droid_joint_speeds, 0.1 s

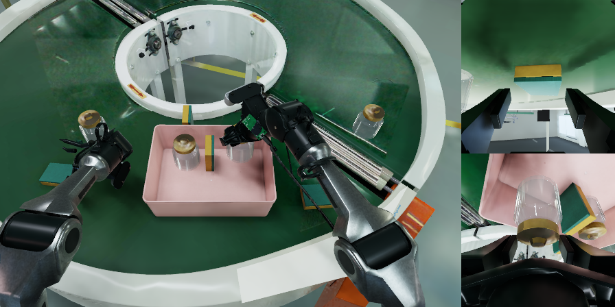R joints 24 128 -123 8 53 -9, 526 -34 146, 53 32 -78, -52 85 0, 58. L joints -9 129 -95 49 67 74, 471 394 39, 18 67 -71, -97 24 -2, 70. Camera 16 5 756, 58 -2 -81, -1 -100 2

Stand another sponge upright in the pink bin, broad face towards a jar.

[0.01, -0.03, 0.50, 0.07, -0.47, -0.10, 0.24, 0.02, 0.12, -0.05, 0.03, 0.00, -0.06, 0.00]
